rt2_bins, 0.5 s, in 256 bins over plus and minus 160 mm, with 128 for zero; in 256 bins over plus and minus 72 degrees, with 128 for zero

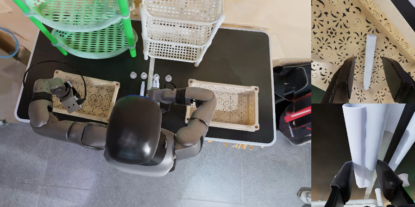R 231 -21 39, 24 0 -97, -2 100 -1, 32. L 165 341 66, -4 -4 -100, -58 81 -1, 39. Camera -27 -35 920, 24 1 -97, 10 -99 2

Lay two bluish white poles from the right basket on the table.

0 128 128 128 128 128 128 255 127 129 128 128 127 127 130
